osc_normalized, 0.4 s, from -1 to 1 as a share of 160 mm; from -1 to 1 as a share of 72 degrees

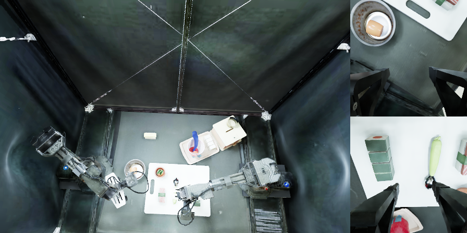R -101 -51 124, 1 -1 -100, 2 100 -1, 46. L -102 267 174, 9 -16 -98, -87 -49 0, 58. Camera -189 37 1257, 42 -2 -91, 3 -100 3

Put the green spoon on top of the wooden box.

[0.020, 0.183, -0.303, 0.000, 0.001, -0.008, -0.42, 0.000, 0.000, 0.000, 0.000, 0.000, 0.000, -0.84]
